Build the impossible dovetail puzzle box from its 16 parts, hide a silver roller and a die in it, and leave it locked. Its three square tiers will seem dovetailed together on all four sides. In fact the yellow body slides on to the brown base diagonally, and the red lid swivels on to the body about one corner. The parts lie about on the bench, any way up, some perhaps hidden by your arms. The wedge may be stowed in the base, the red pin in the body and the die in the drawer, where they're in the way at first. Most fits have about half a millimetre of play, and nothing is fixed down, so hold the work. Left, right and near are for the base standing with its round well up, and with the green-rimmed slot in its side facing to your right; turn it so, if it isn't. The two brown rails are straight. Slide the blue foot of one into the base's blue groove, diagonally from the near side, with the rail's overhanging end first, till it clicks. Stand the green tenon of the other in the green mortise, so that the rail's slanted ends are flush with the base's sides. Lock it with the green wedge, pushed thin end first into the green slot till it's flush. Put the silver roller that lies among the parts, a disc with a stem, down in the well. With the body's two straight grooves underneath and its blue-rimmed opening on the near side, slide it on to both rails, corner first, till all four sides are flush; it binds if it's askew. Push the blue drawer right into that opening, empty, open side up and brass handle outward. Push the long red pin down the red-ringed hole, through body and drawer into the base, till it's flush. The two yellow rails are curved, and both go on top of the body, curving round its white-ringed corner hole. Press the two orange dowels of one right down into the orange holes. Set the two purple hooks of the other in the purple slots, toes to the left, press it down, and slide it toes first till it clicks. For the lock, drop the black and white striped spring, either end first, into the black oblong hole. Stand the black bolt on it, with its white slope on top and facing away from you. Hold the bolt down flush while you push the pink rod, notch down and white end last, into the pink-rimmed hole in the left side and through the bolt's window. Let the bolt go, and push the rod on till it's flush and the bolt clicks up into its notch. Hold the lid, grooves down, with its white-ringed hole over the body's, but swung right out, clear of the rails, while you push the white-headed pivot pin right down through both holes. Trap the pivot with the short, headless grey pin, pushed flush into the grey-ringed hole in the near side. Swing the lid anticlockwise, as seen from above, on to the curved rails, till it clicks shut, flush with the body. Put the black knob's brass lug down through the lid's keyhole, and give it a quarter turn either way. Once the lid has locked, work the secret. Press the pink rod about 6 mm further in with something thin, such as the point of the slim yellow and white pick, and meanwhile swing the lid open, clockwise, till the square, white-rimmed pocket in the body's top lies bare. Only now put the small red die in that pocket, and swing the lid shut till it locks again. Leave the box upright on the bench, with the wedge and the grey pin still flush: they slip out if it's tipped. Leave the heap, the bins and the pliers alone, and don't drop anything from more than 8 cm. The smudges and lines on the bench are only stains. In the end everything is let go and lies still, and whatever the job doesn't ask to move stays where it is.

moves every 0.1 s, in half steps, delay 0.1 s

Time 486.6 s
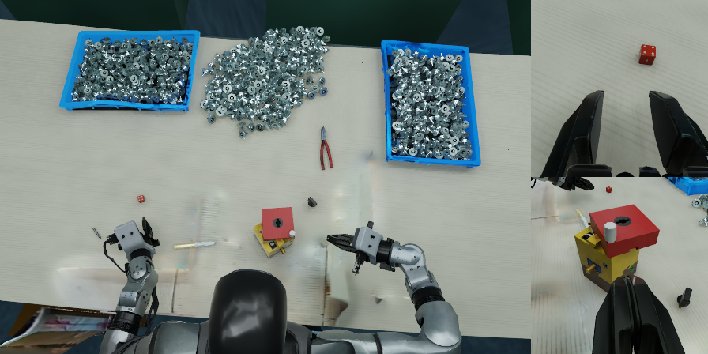C572 R535755298411534531533501594000e577714244 L417785314469550581592494539034e425747233

L408494435480458500500e504494476
L427492442484466499500e502494480
L448492454488474499500e503496484
L467492469492484501500e501496490
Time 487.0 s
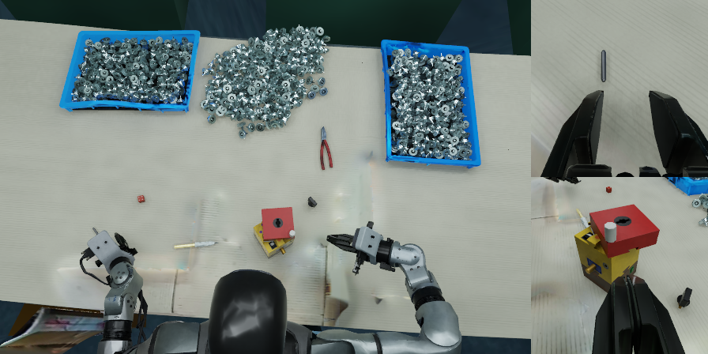C572 R535755298411534531533501594000e577714244 L402785303452559565579498561034e426747229

L483494483496492502500e499496494
L493496493
L496498498
L498496498
